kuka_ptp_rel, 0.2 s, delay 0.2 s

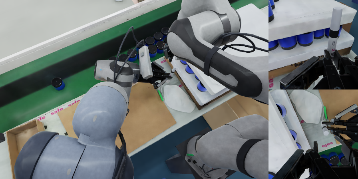R joints -6 -36 2 -147 1 111 16, 357 -329 317, 0 1 -100, 36 93 1, 50. L joints -63 30 19 -110 -98 116 -46, 352 -314 183, -33 -86 -39, -93 37 -1, 13. Camera 74 23 970, 35 -19 -92, -48 -88 0

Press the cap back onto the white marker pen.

R: PTP_REL {A1 0.03, A2 -0.07, A3 0.04, A4 0.88, A5 0.02, A6 -0.99, A7 0.07}
R: GRIP(50.2)
L: PTP_REL {A1 -0.45, A2 -3.91, A3 0.78, A4 -3.76, A5 2.87, A6 2.70, A7 -1.06}
L: GRIP(0.3)
